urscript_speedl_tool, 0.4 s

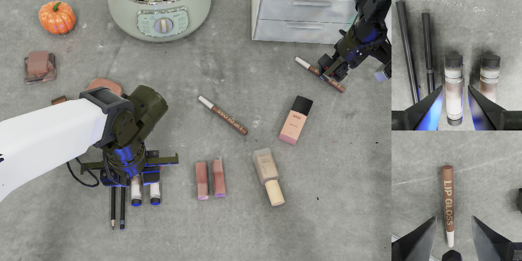R 285 662 509, -17 97 16, -70 0 -71, 36. L -115 683 262, 0 100 -2, 100 0 8, 27. Camera 703, 0 88 48, 100 0 0

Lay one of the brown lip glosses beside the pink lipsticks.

speedl(in_tool([-0.003, -0.004, 0.063, 0.14, -0.01, -0.08]), a=5) # right
rq_move(148) # right
speedl(in_tool([0.013, -0.034, -0.119, -0.06, 0.26, 0.22]), a=5) # left
rq_move(156) # left
